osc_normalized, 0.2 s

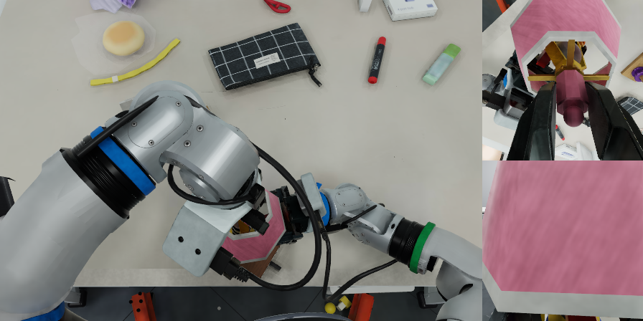R 230 10 147, -10 98 19, 100 10 1, 46. L 228 12 236, 13 -12 -98, 69 73 1, 22. Camera 76 32 671, 43 -7 -90, -15 -99 0

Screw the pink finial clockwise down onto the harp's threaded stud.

[-0.011, 0.002, -0.004, -0.001, 0.005, 0.027, 1.00, 0.004, 0.003, -0.004, 0.003, 0.001, 0.006, 0.11]
